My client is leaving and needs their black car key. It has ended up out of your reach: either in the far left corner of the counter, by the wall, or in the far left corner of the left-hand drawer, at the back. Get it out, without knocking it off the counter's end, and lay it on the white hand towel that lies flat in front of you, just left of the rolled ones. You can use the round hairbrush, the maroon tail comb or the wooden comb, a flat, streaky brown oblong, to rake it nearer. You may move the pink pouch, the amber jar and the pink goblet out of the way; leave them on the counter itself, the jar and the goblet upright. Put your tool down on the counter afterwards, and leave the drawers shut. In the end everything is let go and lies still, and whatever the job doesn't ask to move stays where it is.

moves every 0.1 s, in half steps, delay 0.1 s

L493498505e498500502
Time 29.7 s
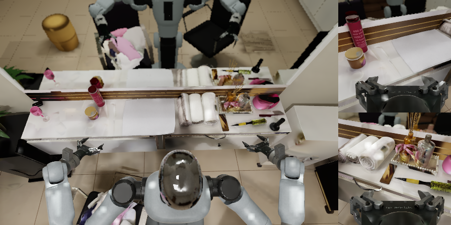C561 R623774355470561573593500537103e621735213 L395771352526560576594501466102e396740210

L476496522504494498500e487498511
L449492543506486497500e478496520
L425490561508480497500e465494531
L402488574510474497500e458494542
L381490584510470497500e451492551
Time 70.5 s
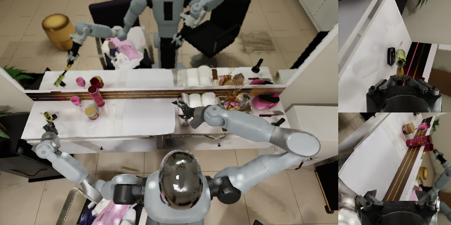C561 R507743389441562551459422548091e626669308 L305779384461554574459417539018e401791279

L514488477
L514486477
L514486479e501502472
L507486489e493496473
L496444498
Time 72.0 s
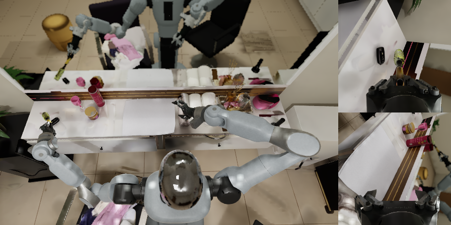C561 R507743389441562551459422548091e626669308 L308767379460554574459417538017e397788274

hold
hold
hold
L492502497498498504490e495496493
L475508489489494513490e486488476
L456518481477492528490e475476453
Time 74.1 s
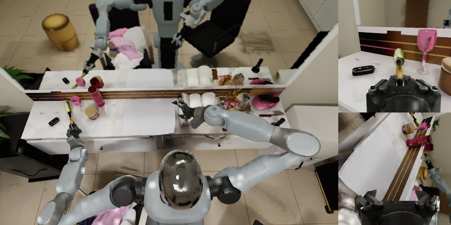C561 R507743389441562551459422548092e626669308 L332795396451528583586499551017e373741244

hold
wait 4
L500506498
L500510498
L498512500
L496510500
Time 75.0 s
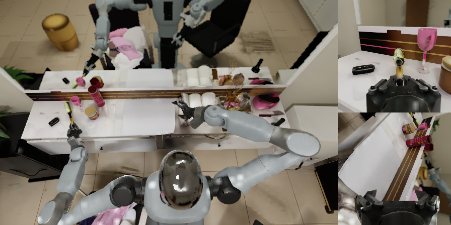C561 R507743389441562551459422548092e626669308 L333796396451528583586499551017e373741244

L496510500
L498510498
L498510500
L498510500
L496510500
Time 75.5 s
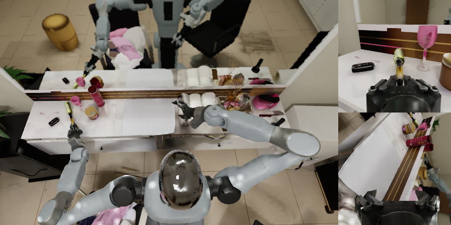C561 R507743389441562551459422548092e626669308 L333798396451528583586499551017e373741245

L496510498
L498510498
L498510500
L498508500
L498506500500500500534
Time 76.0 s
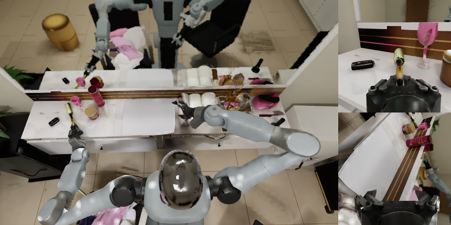C561 R507743389441562551459422548092e626669308 L332800396451528583586499551017e372742246

L498504498498500500534
L498502498498500500529
L498502498500500498511
hold
hold
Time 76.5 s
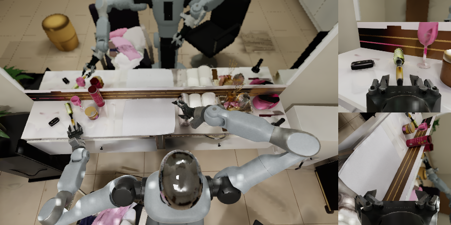C561 R507743389441562551459422548092e626669308 L332800396451528583586499551050e373741246

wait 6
L501466490498498500500
L502432478494496497500
L487426485489492491517
L471442493481486486517
L458450494480482484526
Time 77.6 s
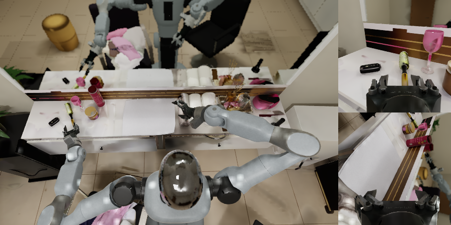C561 R507743389441562551459422548092e626669308 L329792392448538577583499556060e374740241

L458450498480484484518
L454450497477484486525
L448450495477482486517
L468468499489488493510
L486484503
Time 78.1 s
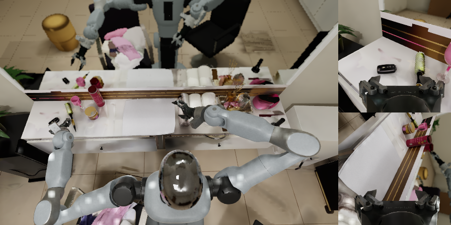C561 R507743389441562551459422548092e626669308 L317782390445559559573500568094e371737248

hold
hold
hold
L499510506498500498500e497496510
L494536519495500491500e489488531
L485562533489498485500e482478556
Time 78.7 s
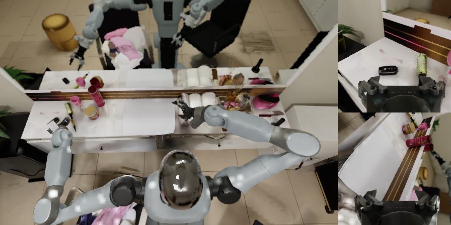C561 R507743389441562551459422548092e626669308 L316784392446561557572499569095e370736252

L466572535485494484500e478464578
L445562529485492488500e481452585
L422538518487488493500e486446583
L409510507490484499500e493444574
L413488501494484503500e498452558
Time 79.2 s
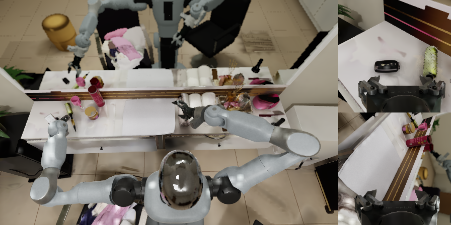C561 R507743389441562551459422548092e626669308 L306798400450573547568499573095e365726270

L440486498496490502500e500470536
L472490499e501488514
L492498497
hold
hold
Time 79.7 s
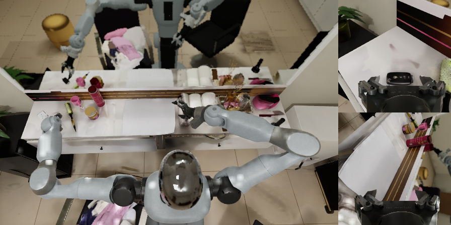C561 R507743389441562551459422548092e626669308 L296796400447573542563502577095e365720277

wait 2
L500510502
L497516506
L494516503
L492512503
L492514503
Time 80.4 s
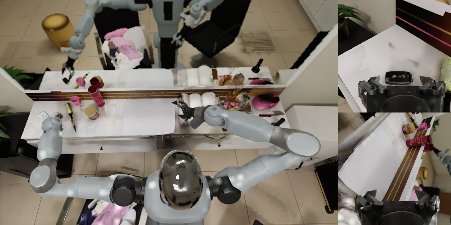C561 R507743389441562551459422548092e626669308 L296798401447574542564501577095e365719279

L494512503
L494508501
L496508502
L496508504
L496508502
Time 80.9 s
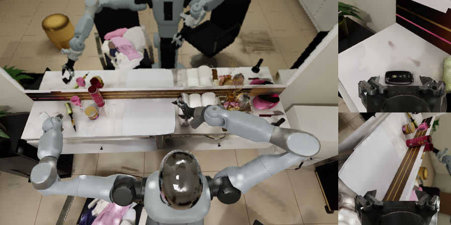C561 R507743389441562551459422548092e626669308 L295801401447574542564501577095e365717282

L494506501
L496508504
L496508504
L496508502
L494508501
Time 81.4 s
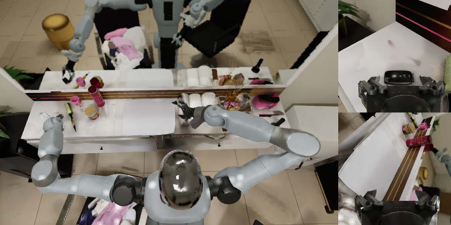C561 R507743389441562551459422548092e626669308 L294803402447574542564501577095e366716284

L496508504
L496506504
L496506502
L496504502
L496502502500498502460
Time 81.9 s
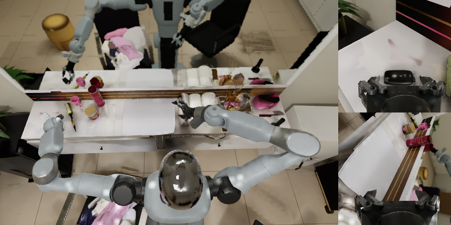C561 R507743389441562551459422548092e626669308 L293805402447574542564501577095e366716286

L498500502500498502460
L500500500500500500460
L500500500500500500460
L500500500500500500460
L498500498500500500460
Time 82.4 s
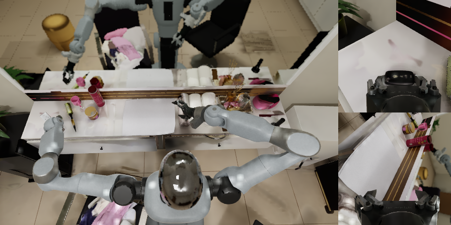C561 R507743389441562551459422548092e626669308 L293805403447573542563502577069e366717284

L498500498
L500500500
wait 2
L515462493
L529422487
L566414501504500498490
L594426507504500498490
L606434507504500500490
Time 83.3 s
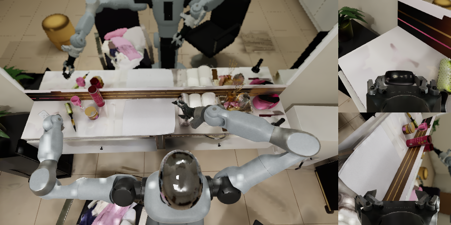C561 R507743389441562551459422548092e626669308 L300793399445574540561503579069e365721276

L604434507
L604436505502500500490
L600434502
L562456506
L523484506
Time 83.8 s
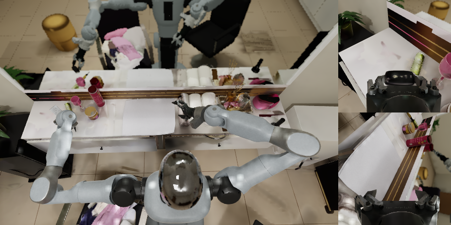C561 R507743389441562551459422548092e626669308 L323778398445573539560502580069e365726270

hold
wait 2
L515494512502502502490e499494506
L560482546506510505490e497476526
L626470587507520509490e499450554
L694474610507532511490e504432583
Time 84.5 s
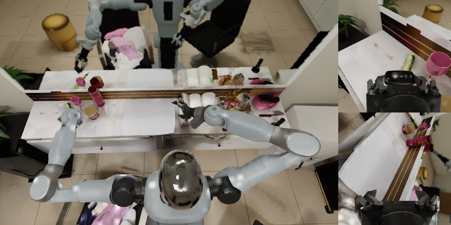C561 R507743389441562551459422548092e626669308 L332775404445571544563501578069e366722274

L751498604505540511490e514424604
L786528573503544506490e526422617
L808562533498546502490e539430627
L799588484492544497490e551446628
L767598445488540495490e556460618
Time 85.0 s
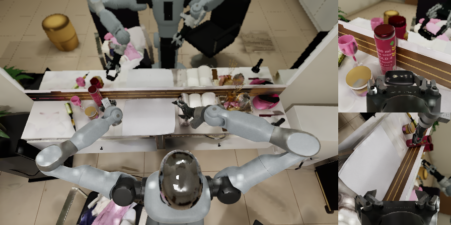C561 R507743389441562551459422548092e626669308 L401779423460566563585502552069e371705301

L717592420486532495490e556474600
L659574420486524495490e548486577
L594546443490516497490e530492545
L537518476496506500490e512496517
L509504495
